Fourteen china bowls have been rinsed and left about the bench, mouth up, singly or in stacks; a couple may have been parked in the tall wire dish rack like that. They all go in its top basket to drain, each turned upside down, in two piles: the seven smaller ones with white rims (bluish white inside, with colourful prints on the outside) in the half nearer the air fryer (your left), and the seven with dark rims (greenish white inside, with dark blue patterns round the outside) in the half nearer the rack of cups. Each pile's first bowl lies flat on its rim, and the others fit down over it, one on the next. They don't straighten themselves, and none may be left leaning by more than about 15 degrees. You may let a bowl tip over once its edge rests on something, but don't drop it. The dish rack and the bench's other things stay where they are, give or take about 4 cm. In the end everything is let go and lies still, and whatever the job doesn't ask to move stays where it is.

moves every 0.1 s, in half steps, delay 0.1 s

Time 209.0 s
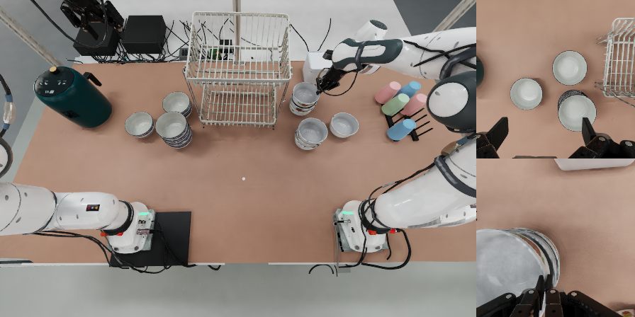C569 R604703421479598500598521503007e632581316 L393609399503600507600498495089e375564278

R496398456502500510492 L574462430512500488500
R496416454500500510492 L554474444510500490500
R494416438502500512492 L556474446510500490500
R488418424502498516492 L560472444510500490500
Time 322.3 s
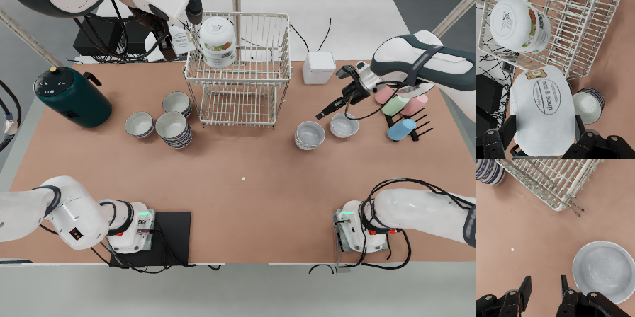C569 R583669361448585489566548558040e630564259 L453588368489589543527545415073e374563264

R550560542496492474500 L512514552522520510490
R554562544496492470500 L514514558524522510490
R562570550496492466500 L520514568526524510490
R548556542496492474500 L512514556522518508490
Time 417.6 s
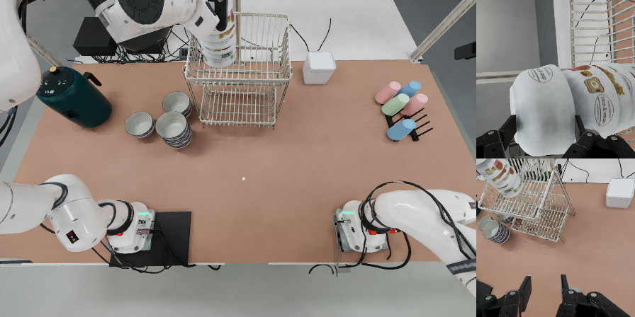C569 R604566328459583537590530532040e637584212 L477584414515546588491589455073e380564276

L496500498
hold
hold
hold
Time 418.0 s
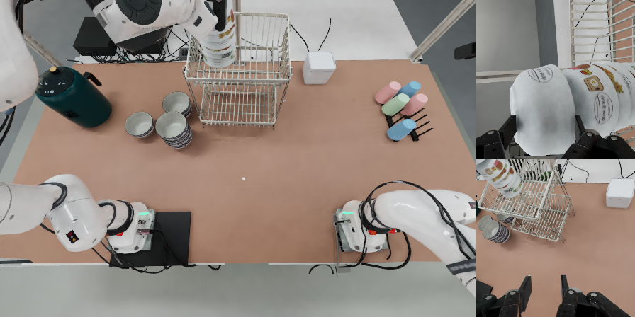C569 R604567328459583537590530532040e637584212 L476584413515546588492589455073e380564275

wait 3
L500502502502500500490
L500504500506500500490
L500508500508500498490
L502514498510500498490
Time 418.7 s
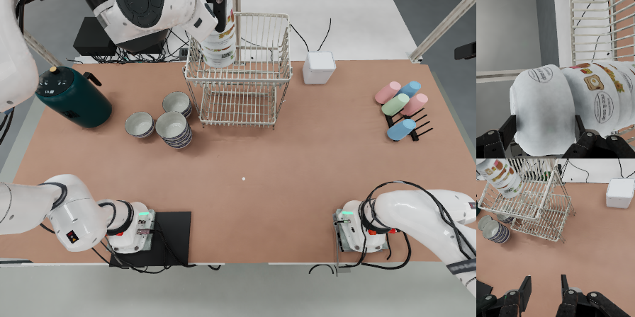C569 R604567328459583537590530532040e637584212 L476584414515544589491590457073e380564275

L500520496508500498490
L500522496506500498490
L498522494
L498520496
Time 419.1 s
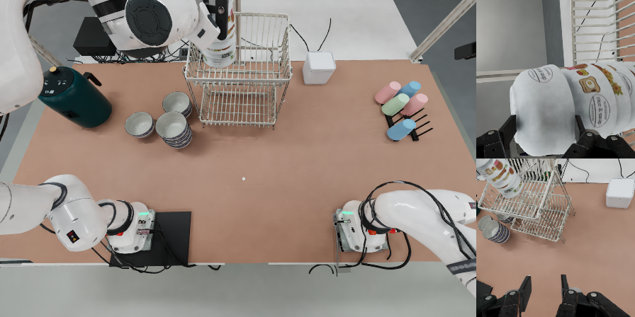C569 R604567328459583537590530532040e637584212 L477588413515540591492592461073e380564275

L496516496
L496514496
L496514494
L498508496
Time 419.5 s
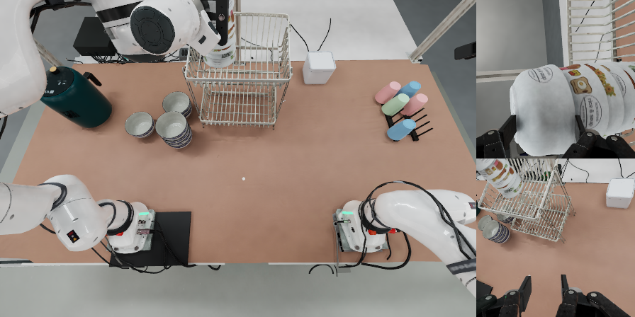C569 R604567328459583537590530532040e637584212 L476591413515540591492592461072e380564275

L498506494
L498504496
L498500496
L498500496
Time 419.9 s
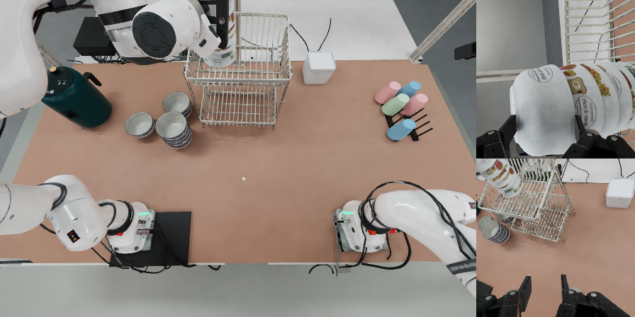C569 R604567328459583537590530532040e637584212 L476592413515540591492592461072e379564275

L498498498
L498498498
L498498498
L498498498
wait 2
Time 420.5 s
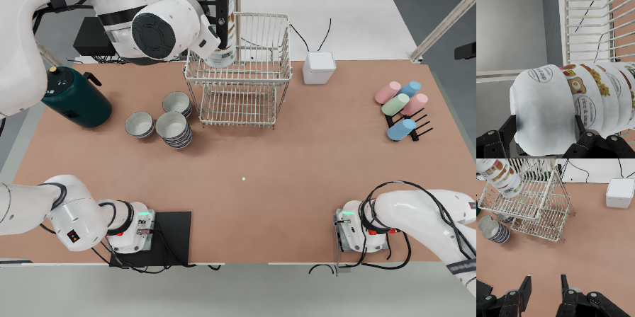C569 R604567328459583537590530532040e637584212 L476592413515540591492592461072e379564274

hold
hold
hold
hold
L500500500500500500517
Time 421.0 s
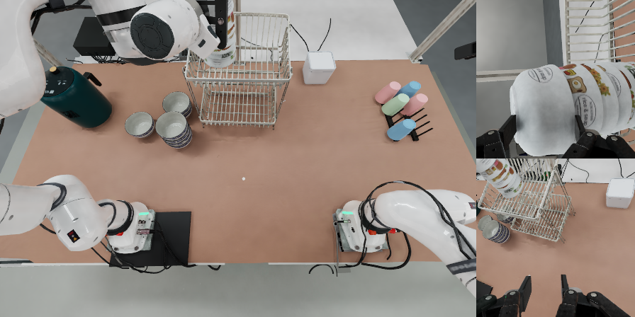C569 R604567328459583537590530532040e637584212 L476592412515540591492592461072e379564274

L500500500500500500517
L500500500500500500517
L500500500500500500511
L500504502
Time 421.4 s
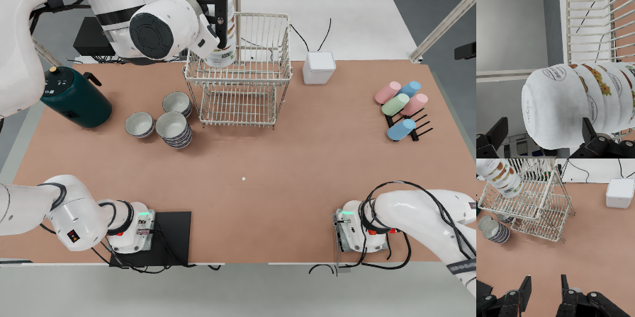C569 R604567328459583537590530532040e637584212 L476591412515539591492592462089e379564274

L500508502
L500510502
L502508502
L502508502
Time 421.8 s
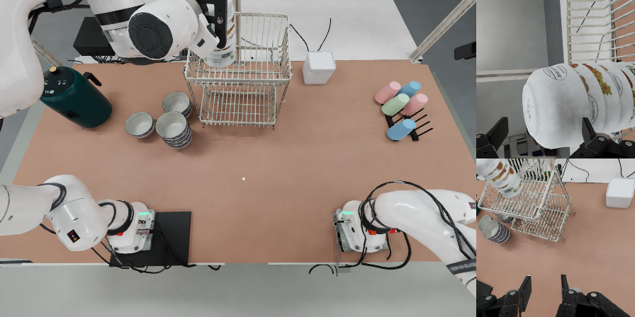C569 R604567328459583537590530532040e637584212 L476591412515539591492592462089e379564274

L502504502
L502502502
L502502498
L500500492
L498496482
L496488474
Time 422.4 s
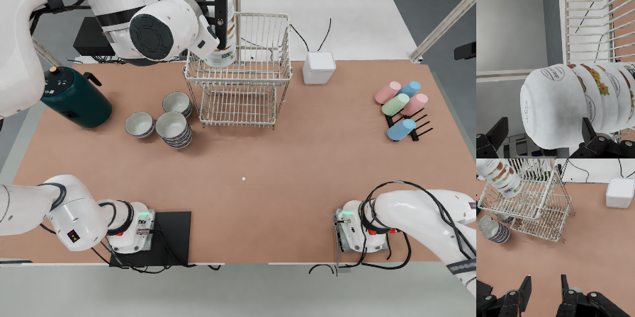C569 R604567328459583537590530532040e637584212 L476592412515539591492592461089e378564274

L490468462
L484448452
L470442446496496500500
L460446442490496500500
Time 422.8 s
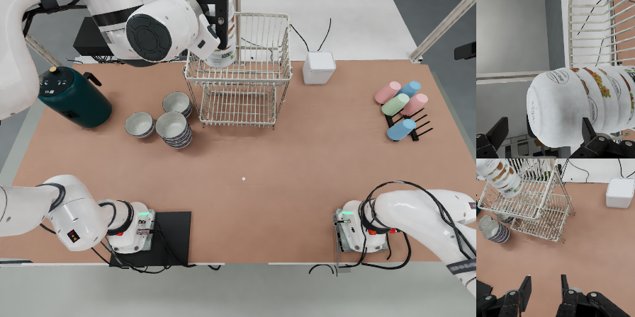C569 R604567328459583537590530532040e637584212 L477588408516538591493593463089e377564272

L442486446478494502500
L428522448468492502500
L424558456464492502500
L428580462464492502500
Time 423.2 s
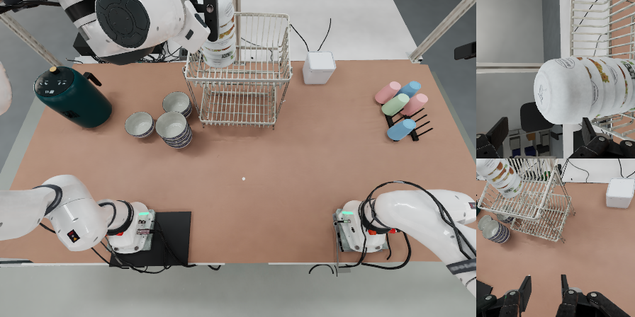C569 R604567328459583537590530532040e637584212 L470583403513544589497590456089e372563267

L430590466464494502500
L448574470470496502500
L450572468468496502500
L448572466468496500500
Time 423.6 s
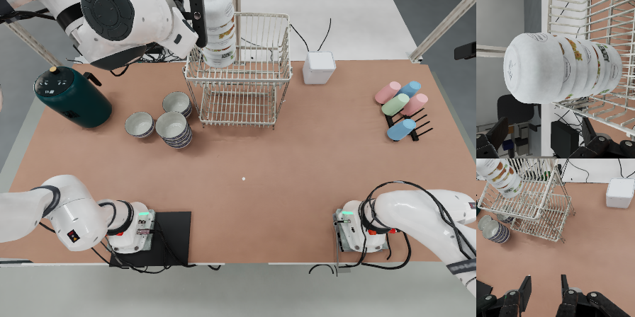C569 R604567328459583537590530532040e637584212 L460594401509556582501583444089e368563264

L442578464464496500500
L452564468470498500500
L450566466470498500500
L450570464468498498500
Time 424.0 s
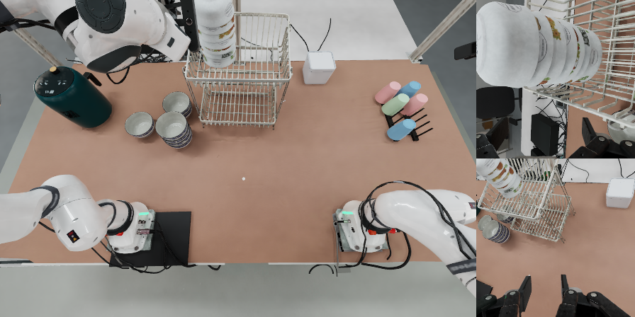C569 R604567328459583537590530532040e637584212 L452604400506566575505575434089e366563264

L446578462464498498500
L456564464470500498500
L458566464468500498500
L458570462466498498500
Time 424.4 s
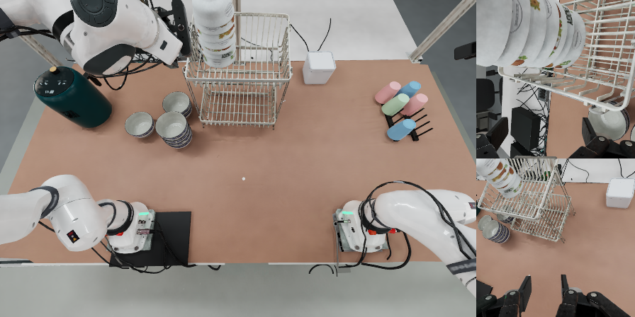C569 R604567328459583537590530532040e637584212 L444615398503575566510565425089e364564263

L454578462462498496500
L468560468470500496500
L470564470468500496500
L470570468464500496500
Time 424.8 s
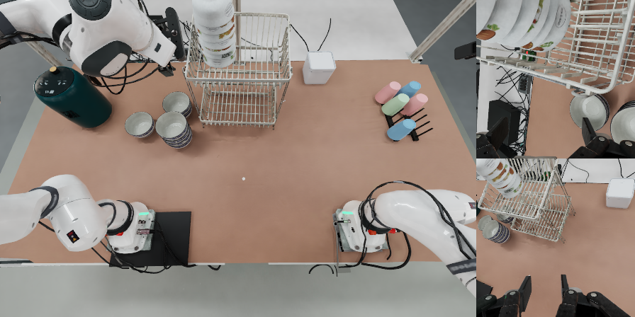C569 R604566328459583537590530532040e637584212 L437624396501582557514556418089e363564264

L468580468460498496500
L466588472458498494500
L468592478458496494500
L472594480458496494500
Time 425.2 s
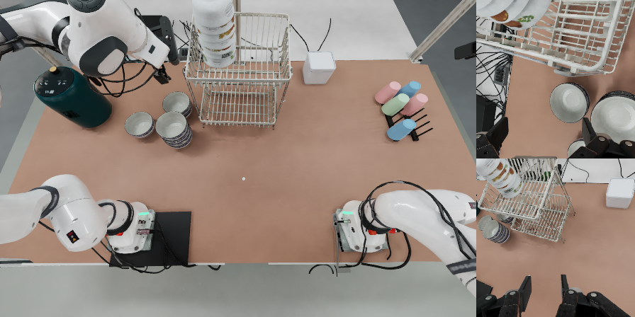C569 R604566328459583537590530532040e637584212 L429635394501590543520542411089e362564265

L474594482456496494500
L476592484456496494500
L478588486458498494500
L478584490458496494500
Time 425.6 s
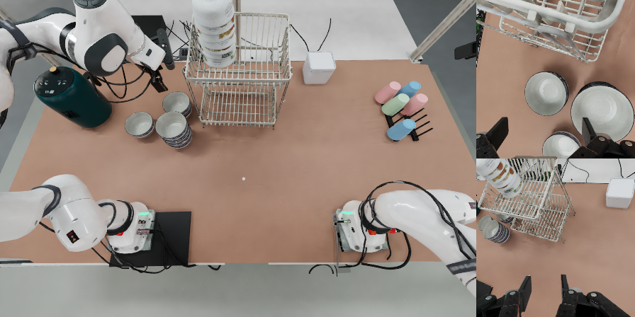C569 R604566328459583537590530532040e637584212 L422649391501597525526524407089e365564270

L478582492458496494500
L478580494460496494500
L478580496462496494500
L478582498464496494500
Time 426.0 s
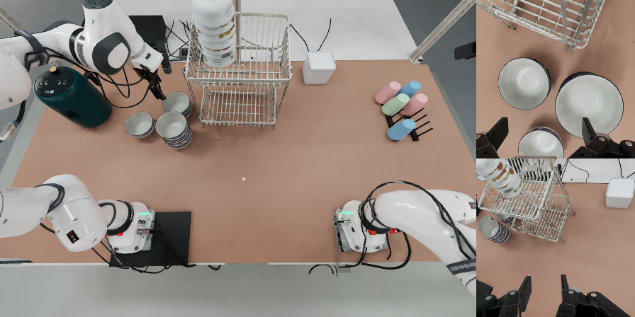C569 R604566328459583537590530532040e637584212 L415664389502600505533504406089e371564277

L482576500466498494500
L490570502472500494500
L498558502478502494500
L506546502482504494500
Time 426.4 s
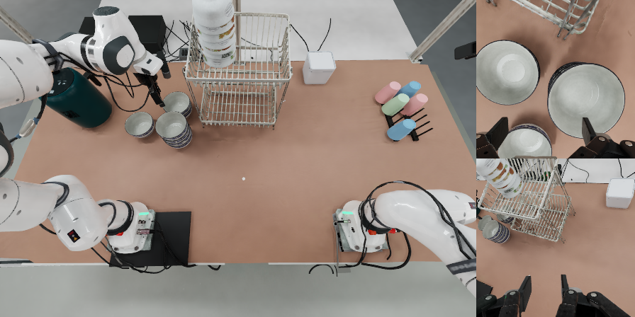C569 R604566328459583537590530532040e637584212 L410675388503600493537492407089e376565283

L510536500486504492500
L512524502488504492500
L514518502490504492500
L516512504492506492500
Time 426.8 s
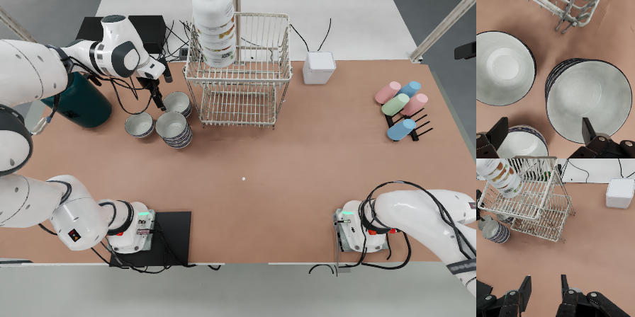C569 R604566328459583537590530532040e637584212 L408682388503599488539488409089e380567287

L518512504494506492500
L518512504494506492500
L518514504496506492500
L518514504496506492500
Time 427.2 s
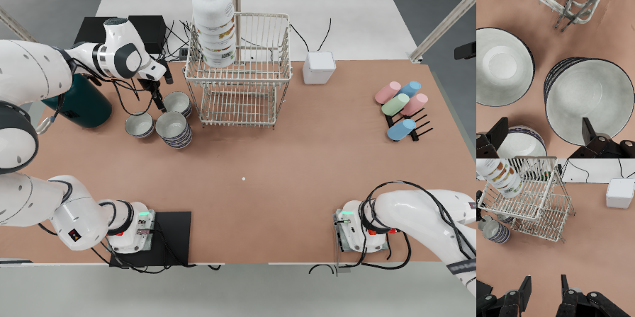C569 R604566328459583537590530532040e637584212 L408684387502599486539486409089e382567289

L520510506498506490500
L520506506498506490500
L520502508498506490500
L518500506498506490500
